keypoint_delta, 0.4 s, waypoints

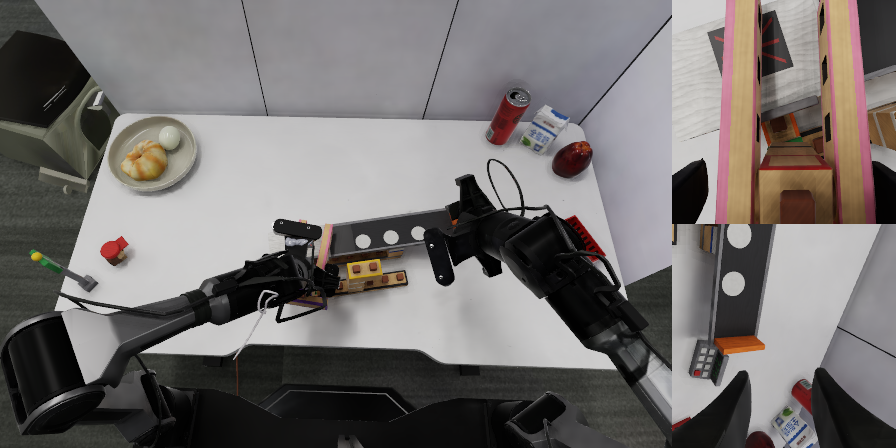R 181 577 273, -11 82 57, -34 -57 75, 30. L -68 729 235, 6 94 34, 98 0 -17, 82. Camera 859, -1 91 42, 100 1 0

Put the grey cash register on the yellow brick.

R501511522493509483532507501 L497458485504499499495500499
